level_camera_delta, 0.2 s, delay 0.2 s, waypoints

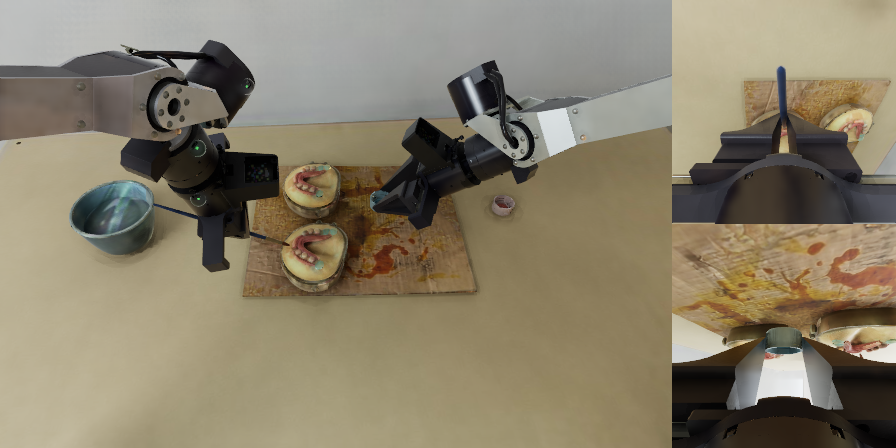R 65 460 477, -71 67 22, -30 0 -95, 31. L -118 428 387, 16 95 25, -11 -24 97, 4. Camera 515, 0 73 68, 100 1 0

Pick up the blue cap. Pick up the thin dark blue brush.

R500500500501500500487 L476490504504491497496
